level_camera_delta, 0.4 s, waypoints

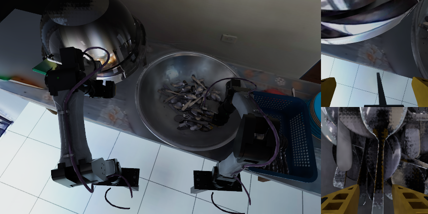R 260 852 376, -20 98 4, 32 3 95, 37. L -248 608 389, 2 89 45, 100 0 -5, 93. Camera 909, -1 89 46, 100 1 0

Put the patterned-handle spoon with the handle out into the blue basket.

R500505504502502500499
